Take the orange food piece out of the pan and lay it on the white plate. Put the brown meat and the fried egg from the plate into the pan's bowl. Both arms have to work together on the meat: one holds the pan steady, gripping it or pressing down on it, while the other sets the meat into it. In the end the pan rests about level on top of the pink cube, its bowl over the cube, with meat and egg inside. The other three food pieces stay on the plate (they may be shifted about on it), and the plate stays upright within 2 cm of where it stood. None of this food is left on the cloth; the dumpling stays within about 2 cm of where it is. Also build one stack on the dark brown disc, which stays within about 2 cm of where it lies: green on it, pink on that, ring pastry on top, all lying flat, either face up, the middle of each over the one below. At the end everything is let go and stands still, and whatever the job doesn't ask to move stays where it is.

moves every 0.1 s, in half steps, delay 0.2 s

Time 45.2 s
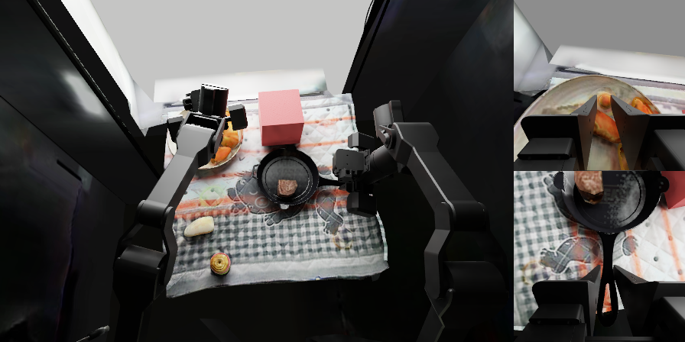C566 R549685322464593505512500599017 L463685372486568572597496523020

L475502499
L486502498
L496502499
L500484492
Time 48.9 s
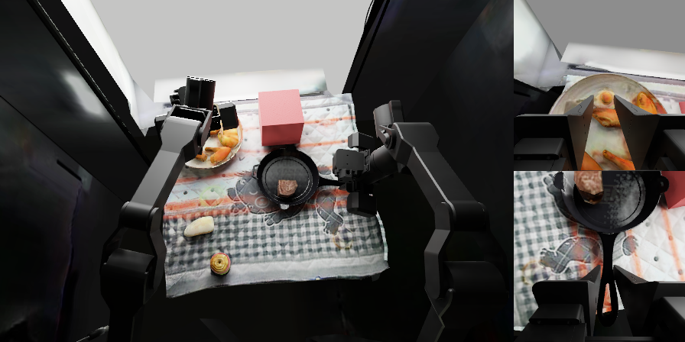C566 R549685322464593505512500599017 L459679368488574566597497522029

L501504498500500500495
L500500500500500500495
L500500500500500500495
L500498500500500500495
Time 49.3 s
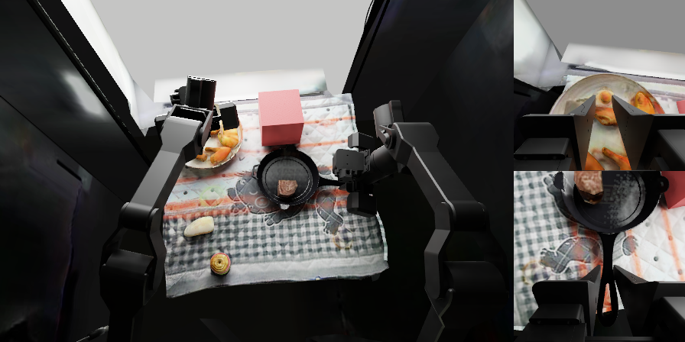C566 R549685322464593505512500599017 L459679367488574566597497522020

L501502498498500499495
L500500500500500500495
L500500500500500500495
L500502500500500500495
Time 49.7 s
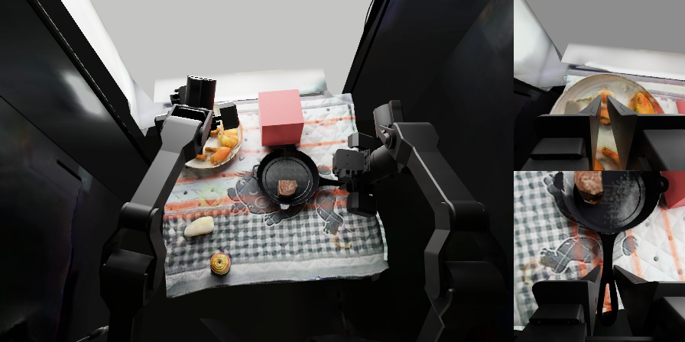C566 R549685322464593505512500599017 L460679367488574566598497522010

hold
hold
L500490494500500500540
L499476489500500500540
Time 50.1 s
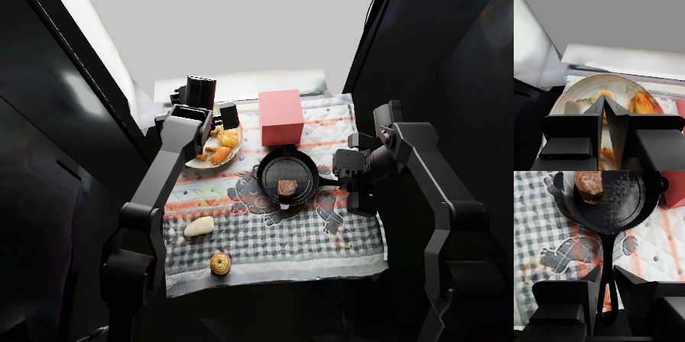C566 R549685322464593505512500599017 L460679367488574566598497522000

L500470487500502500540
L497472489500502500530
L498484493498500499517
L499494498
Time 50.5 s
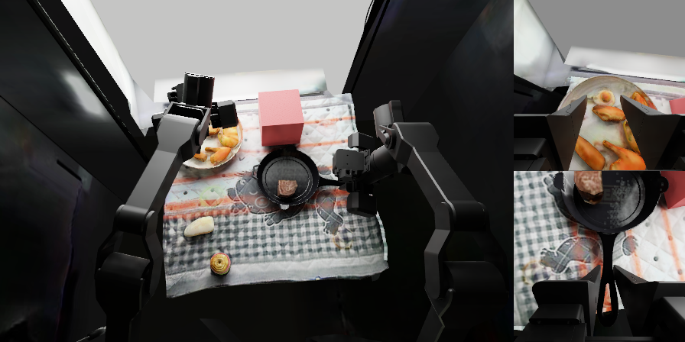C566 R549685322464593505512500599017 L459674366488574566598496522056

hold
hold
hold
hold
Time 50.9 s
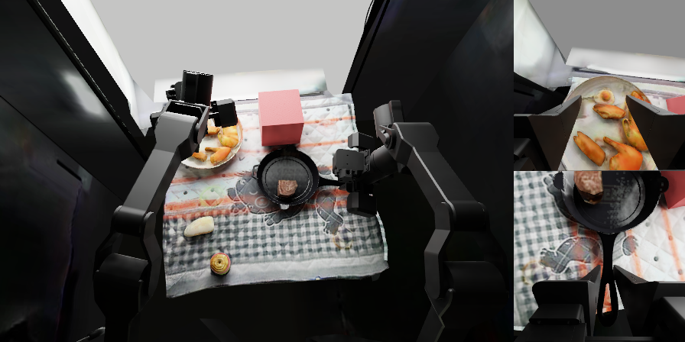C566 R549685322464593505512500599017 L459673365488575565598497522067

hold
L501516504500500500495
L501532511500500500495
L501548517
L500556521
L499546518
L498532514
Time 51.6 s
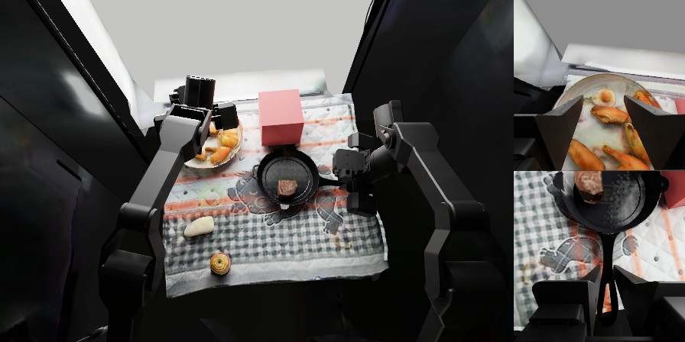C566 R549685322464593505512500599017 L459680367488575565598497522061

L497520510
L498514508
L499508504
hold
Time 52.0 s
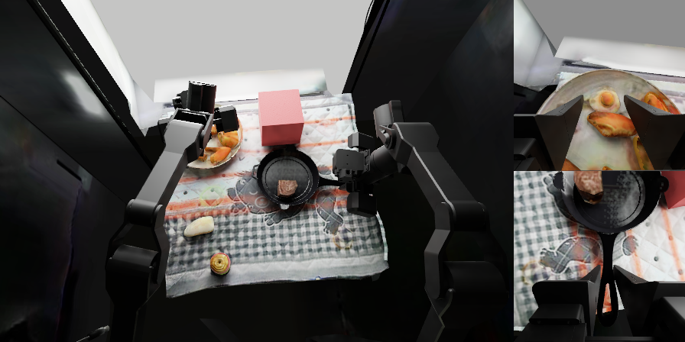C566 R549685322464593505512500599017 L459686370488575565597496522061

L500504500500500500495
L500506500500500500495
L498508499500500500495
L498502499500500500495
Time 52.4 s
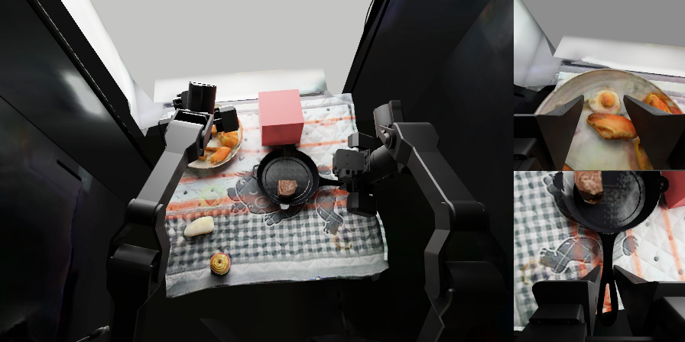C566 R549685322464593505512500599017 L459687370488574566597496522056

L498504499499500502495
L500502500500500500495
L500504500500500500495
L498502499500500500495
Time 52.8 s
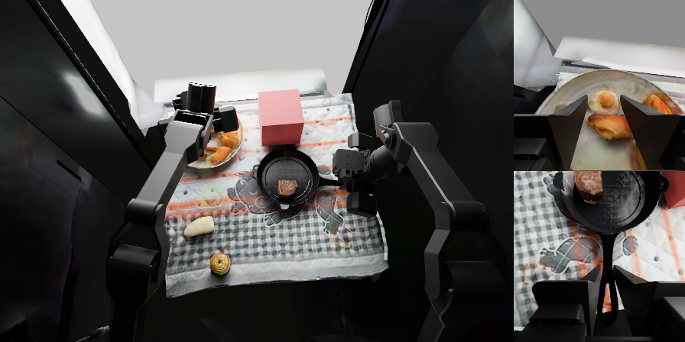C566 R549685322464593505512500599017 L459687370488574566597496522048

L498504499498500499495
L499506498498500501495
L498502499499500502495
L500486492500500500509
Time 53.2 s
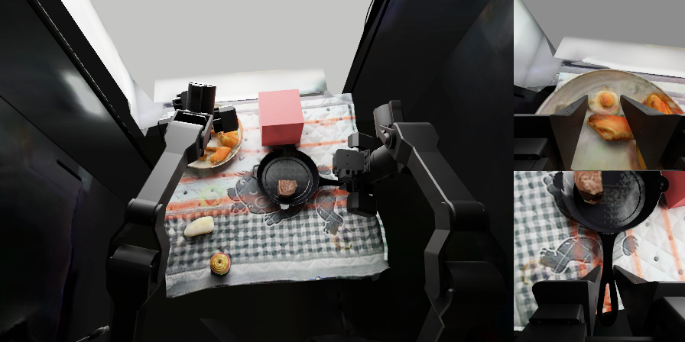C566 R549685322464593505512500599017 L459687370488574566597496522047

L503472484
L503462482
L505458485
L501476490
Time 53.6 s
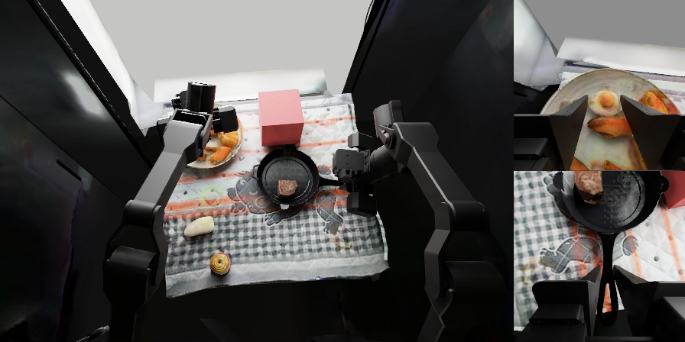C566 R549685322464593505512500599017 L459685369488575565598497522047

L497492497
hold
hold
hold
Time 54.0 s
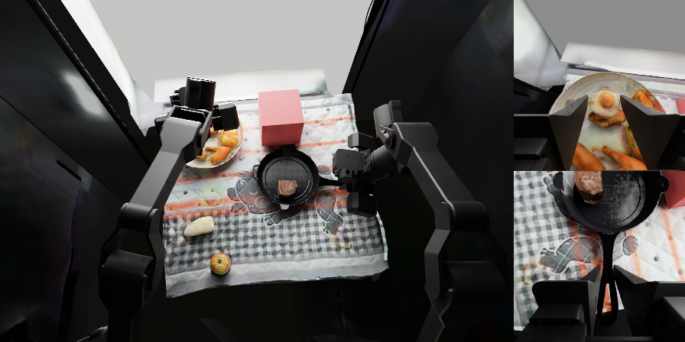C566 R549685322464593505512500599017 L460679367488574566598496522047

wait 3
L511484493500506500500
L524466484500512500500
L544438472500522500500
L560418462499528502500
L578422450499536502500
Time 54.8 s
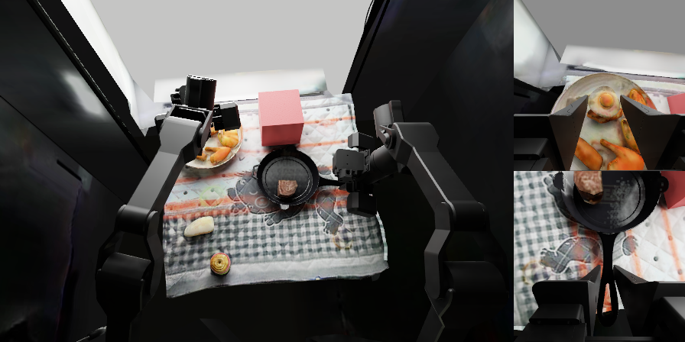C566 R549685322464593505512500599017 L462675365491574566598496517047

L591432442500542500500
L599460436500546500500
L604478433500550500500
L609496431499552502500
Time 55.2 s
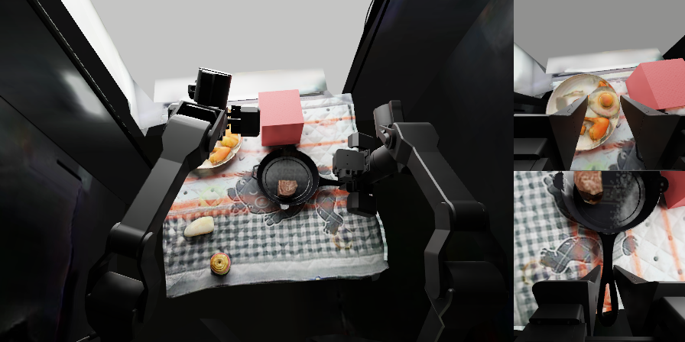C566 R549685322464593505512500599017 L479660356509574566600496491047

L609500431501552502500
L609506431500550500500
L609508431500550500500
L590544444500542500500
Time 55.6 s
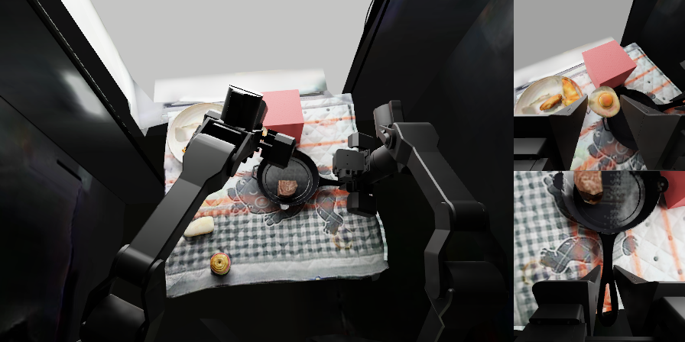C566 R549685322464593505512500599017 L501658342531575559590497457047

L572576457502534501500
L540602485499516502500
L524610505
L516578517
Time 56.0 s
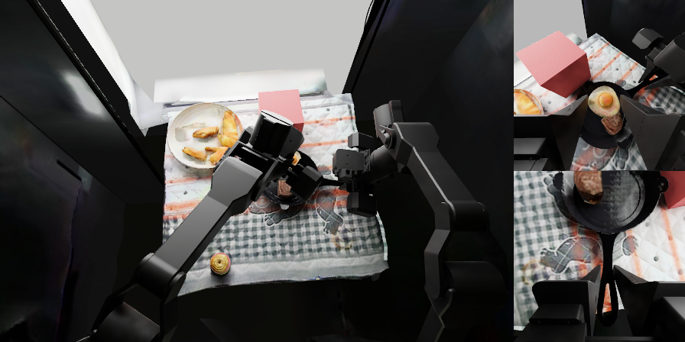C566 R549685322464593505512500599017 L517666333545574550576497436047

L515552519
L516526517
L512516514
L506508506
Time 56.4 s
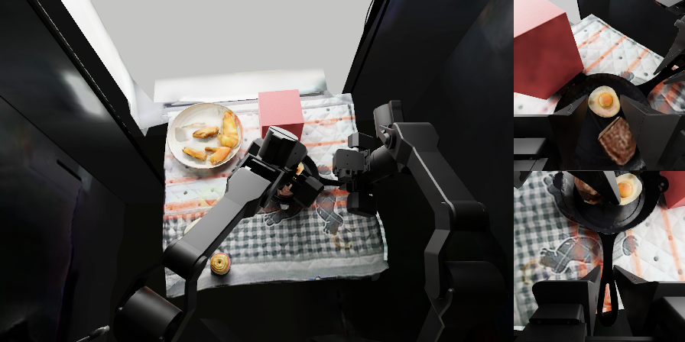C566 R549685322464593505512500599017 L521683335546575548575497434047

hold
hold
hold
hold
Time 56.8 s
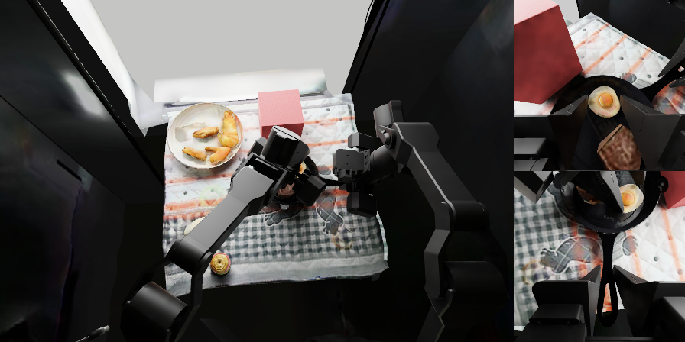C566 R549685322464593505512500599017 L523685336546575548575497434047

hold
hold
L500502500500500500514
L500502500500500500512
L499500502500500500505
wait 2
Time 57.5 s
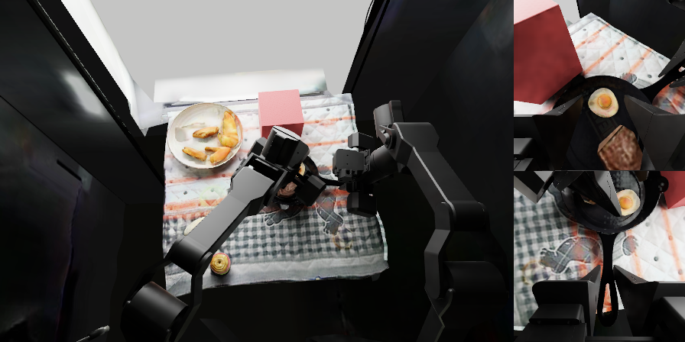C566 R549685322464593505512500599017 L523685336546575548575497434060

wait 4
L489484488
L480470477
L462448461500498500500
L449430449500494500500
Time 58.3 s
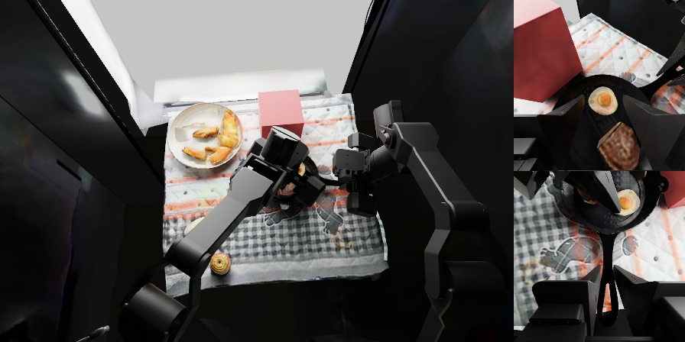C566 R549685322464593505512500599017 L521683335546575548575497434058

L432428435498486501500
L421432428498482501500
R500484500 L410460418498480501500
R500468500 L403482414498478501500
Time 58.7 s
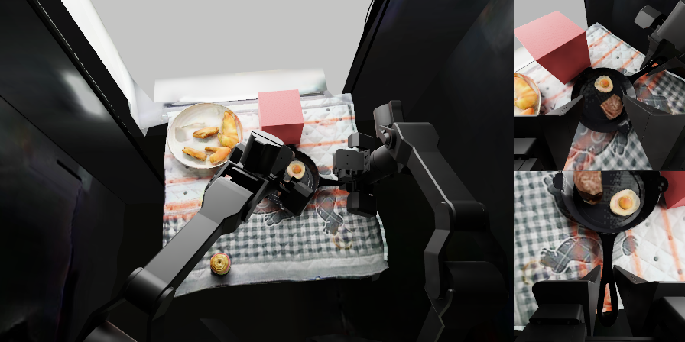C566 R549685322464593505512500599017 L510669324543575551579497439058

R500442500 L405500415498478501500
R500424500 L406502417498478501500
R500410500 L427504436498484501500
R500404500 L449502453498488501500
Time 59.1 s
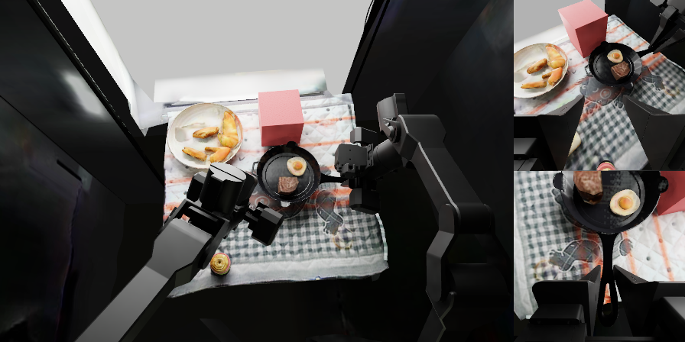C566 R549677322464593504512500599017 L491665307534576555587497451058

R496404501500506500490 L475502478
R490404505502512501490 L492500493
R479428514500526500490
R472450523500538500490
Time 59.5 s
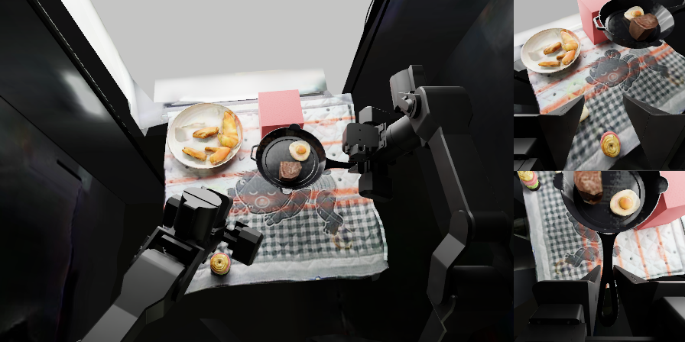C566 R548658323464593506514499599017 L482665299529577557591497458058

R468478528499544502490
R468492530499544502490
R468500530499544502490
R466500529502544501490
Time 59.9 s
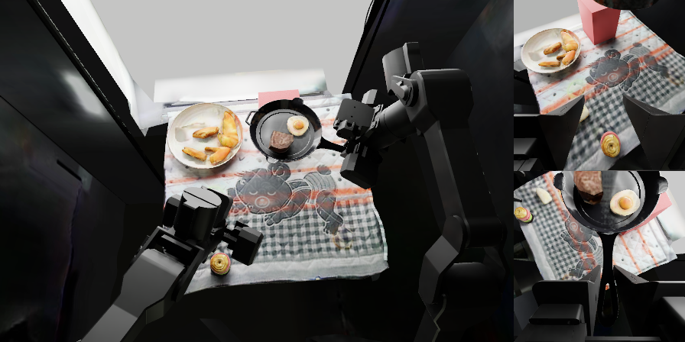C566 R543650327467593515539500592017 L482664300529577557591497458058

R467506527500544500490
R468508528500544500490
R472520529501538502490
R476534530501532502490
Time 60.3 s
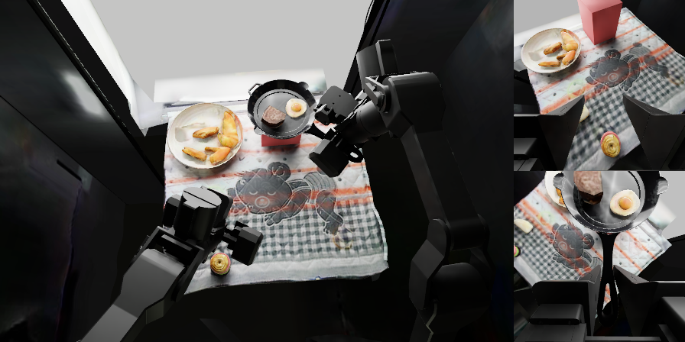C566 R536651333473593524565499576017 L482664300529577557591497458058

R485532523500516500490
R493526517500506500490
R497518511
R499518510
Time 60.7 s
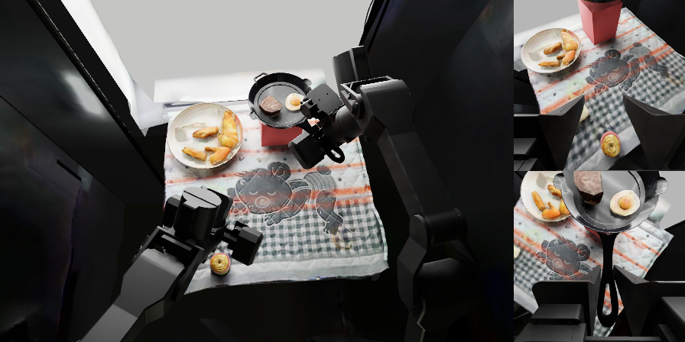C566 R532657337477593529578500563017 L482664300529577557591497458058

R501510504
hold
hold
hold
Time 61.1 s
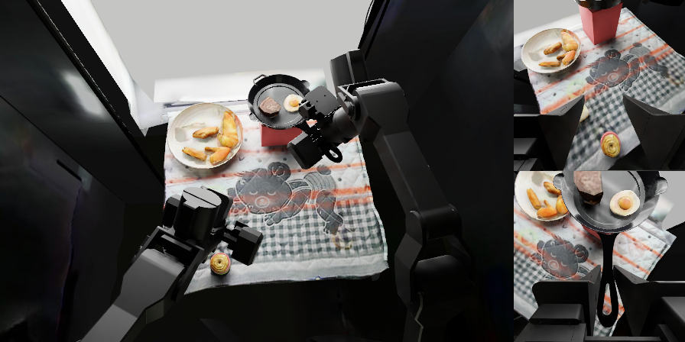C566 R532660339477593529578499563017 L482664300529577557591497458058

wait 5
R500500500500500500524
R500500500500500500524
R500500500500500500522
hold
hold
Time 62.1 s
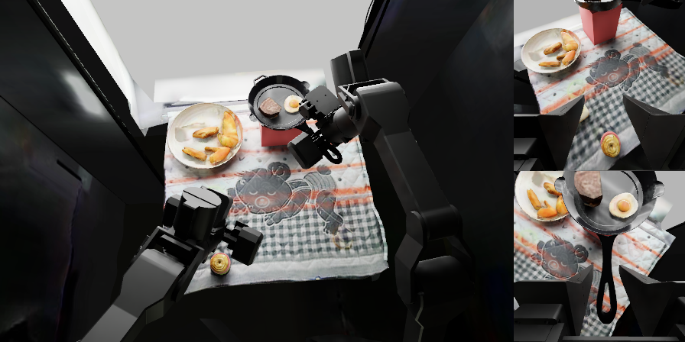C566 R532659339477593529578499563041 L482664300529577557591497458058

hold
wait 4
R501484496
R504464495
R507434485502500501500
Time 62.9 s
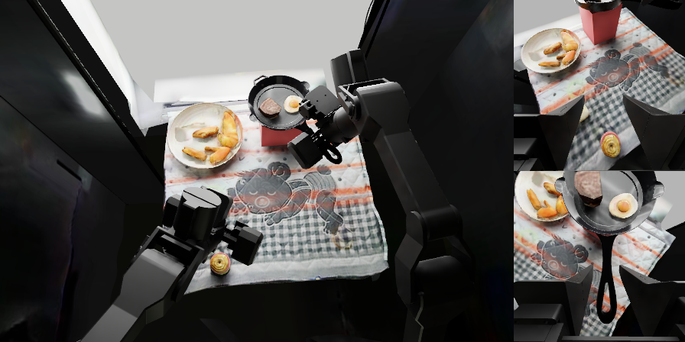C566 R532659339477593529578499563039 L482664300529577557591497458058

R509418476503500503500
R515436452499500502500
R516458434497500497500
R512498441
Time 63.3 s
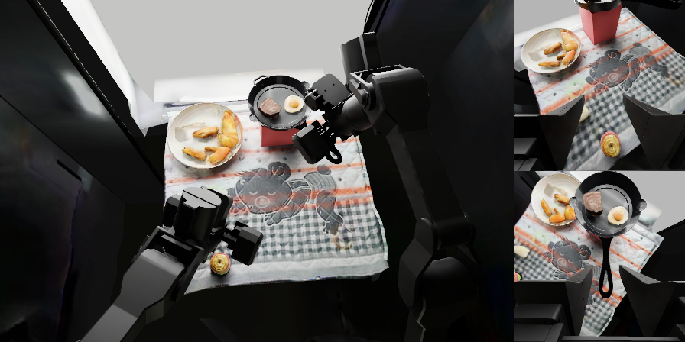C566 R533646335476592530578499563039 L482664300529577557591497458058

R507522456
R506522479
R502506494
hold
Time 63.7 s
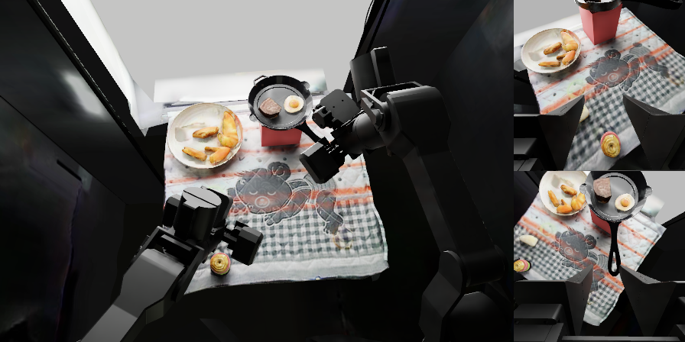C566 R535646325478593529578499563039 L482664300529577557591497458058

hold
hold
hold
hold
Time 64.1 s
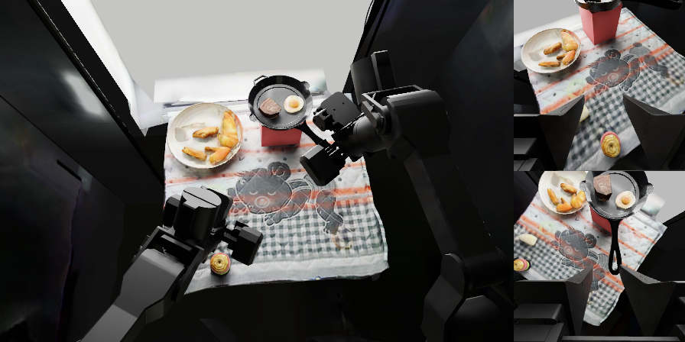C566 R536646325478593529578499563039 L482664300529577557591497458058

hold
hold
hold
hold
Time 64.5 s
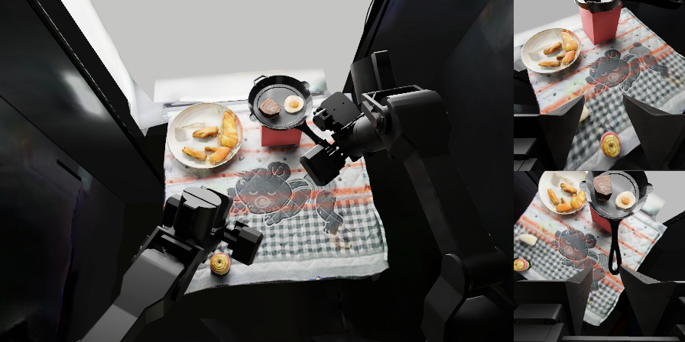C566 R536646325478593529578499563039 L482664300529577557591497458058

hold
hold
hold
hold
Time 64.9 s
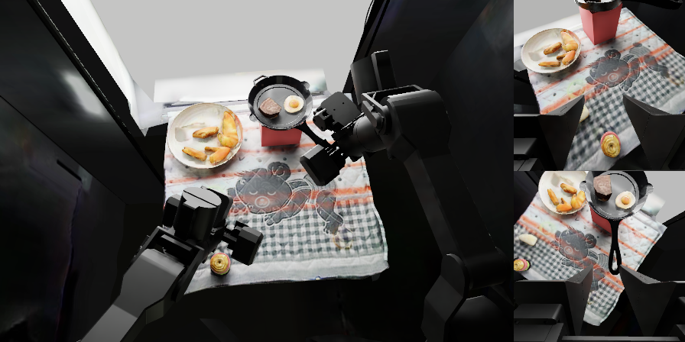C566 R536646325478593529578499563039 L482664300529577557591497458058

done
